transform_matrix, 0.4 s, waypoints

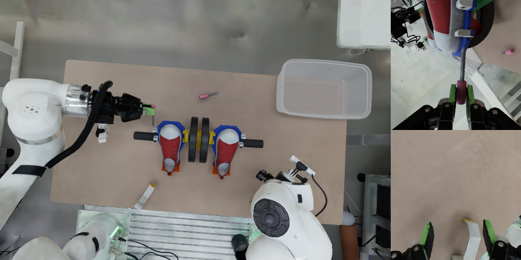R 320 -294 118, 4 -43 -90, -55 -77 34, 66. L 531 158 207, 3 -92 -39, 61 33 -72, 12. Camera 448 11 819, 5 0 -100, 8 -100 0
right matrix: 0.837 -0.546 0.040 0.320 -0.480 -0.767 -0.426 -0.294 0.263 0.337 -0.904 0.118; gripper: 0.066
left matrix: -0.793 0.609 0.029 0.531 0.217 0.326 -0.920 0.158 -0.570 -0.723 -0.391 0.207; gripper: 0.012

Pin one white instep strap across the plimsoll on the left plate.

right matrix: 0.669 -0.683 -0.292 0.270 -0.723 -0.689 -0.044 -0.335 -0.171 0.241 -0.955 0.104
left matrix: -0.793 0.609 0.029 0.531 0.216 0.326 -0.920 0.158 -0.570 -0.724 -0.390 0.207; gripper: 0.000
